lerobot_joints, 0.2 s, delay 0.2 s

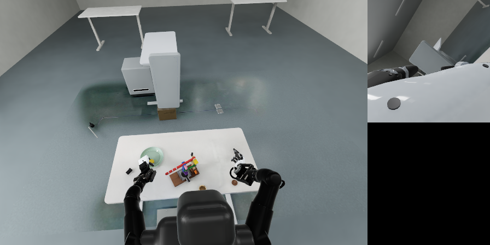R joints 103 -32 -61 89 106 -9 35, 539 -353 211, 99 5 14, 14 -58 -80, 30, tips -27 116 186, -32 170 207, -38 125 157, -59 130 148, -79 136 140. L joints -59 11 5 -28 47 12 24, 577 298 29, 30 -40 -87, 80 60 0, 43, tips 9 109 197, 11 185 203, 23 127 151, 45 133 146, 66 138 140. Camera -45 34 1238, 65 -2 -76, -5 -100 -2
{"right_j1.pos": 102.9, "right_j2.pos": -32.1, "right_j3.pos": -61.2, "right_j4.pos": 89.3, "right_j5.pos": 105.9, "right_j6.pos": -8.8, "right_j7.pos": 35.4, "right_grip.pos": 32, "right_thumb_x.pos": -26.5, "right_thumb_y.pos": 115.9, "right_thumb_z.pos": 185.9, "right_index_x.pos": -32.0, "right_index_y.pos": 170.0, "right_index_z.pos": 206.6, "right_middle_x.pos": -38.2, "right_middle_y.pos": 124.8, "right_middle_z.pos": 157.0, "right_ring_x.pos": -58.6, "right_ring_y.pos": 130.3, "right_ring_z.pos": 148.2, "right_little_x.pos": -78.9, "right_little_y.pos": 136.4, "right_little_z.pos": 140.3, "left_j1.pos": -58.9, "left_j2.pos": 11.0, "left_j3.pos": 5.2, "left_j4.pos": -28.1, "left_j5.pos": 47.4, "left_j6.pos": 12.5, "left_j7.pos": 23.9, "left_grip.pos": 46, "left_thumb_x.pos": 9.3, "left_thumb_y.pos": 108.7, "left_thumb_z.pos": 196.8, "left_index_x.pos": 10.8, "left_index_y.pos": 185.4, "left_index_z.pos": 202.9, "left_middle_x.pos": 22.9, "left_middle_y.pos": 127.2, "left_middle_z.pos": 150.8, "left_ring_x.pos": 44.6, "left_ring_y.pos": 132.9, "left_ring_z.pos": 145.6, "left_little_x.pos": 65.9, "left_little_y.pos": 137.6, "left_little_z.pos": 140.2}

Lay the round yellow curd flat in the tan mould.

{"right_j1.pos": 102.9, "right_j2.pos": -32.1, "right_j3.pos": -61.2, "right_j4.pos": 89.3, "right_j5.pos": 105.9, "right_j6.pos": -8.8, "right_j7.pos": 35.4, "right_grip.pos": 36, "right_thumb_x.pos": -26.5, "right_thumb_y.pos": 115.9, "right_thumb_z.pos": 185.9, "right_index_x.pos": -32.1, "right_index_y.pos": 169.6, "right_index_z.pos": 206.5, "right_middle_x.pos": -38.2, "right_middle_y.pos": 124.8, "right_middle_z.pos": 157.0, "right_ring_x.pos": -58.6, "right_ring_y.pos": 130.3, "right_ring_z.pos": 148.2, "right_little_x.pos": -78.9, "right_little_y.pos": 136.4, "right_little_z.pos": 140.3, "left_j1.pos": -60.4, "left_j2.pos": 14.4, "left_j3.pos": 5.4, "left_j4.pos": -34.3, "left_j5.pos": 47.7, "left_j6.pos": 13.6, "left_j7.pos": 26.5, "left_grip.pos": 0, "left_thumb_x.pos": 9.3, "left_thumb_y.pos": 108.6, "left_thumb_z.pos": 196.8, "left_index_x.pos": 10.8, "left_index_y.pos": 185.4, "left_index_z.pos": 202.9, "left_middle_x.pos": 22.9, "left_middle_y.pos": 127.2, "left_middle_z.pos": 150.8, "left_ring_x.pos": 44.6, "left_ring_y.pos": 132.9, "left_ring_z.pos": 145.6, "left_little_x.pos": 65.9, "left_little_y.pos": 137.6, "left_little_z.pos": 140.2}
